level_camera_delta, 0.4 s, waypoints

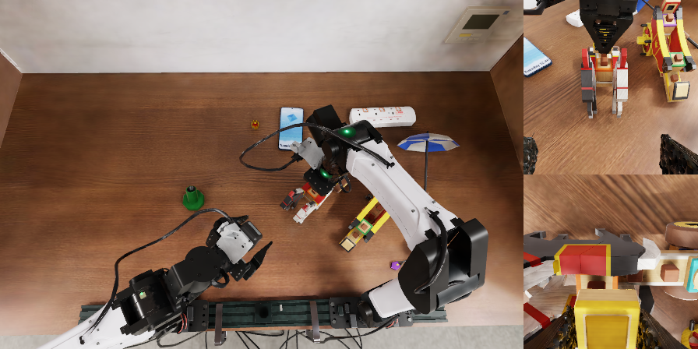R 156 726 288, -3 100 6, 74 -2 67, 31. L -4 656 147, 67 41 61, 67 1 -74, 74. Camera 860, 1 92 39, 100 -1 0

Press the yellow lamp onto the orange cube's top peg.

R495498493504500502469 L500500500500500500499
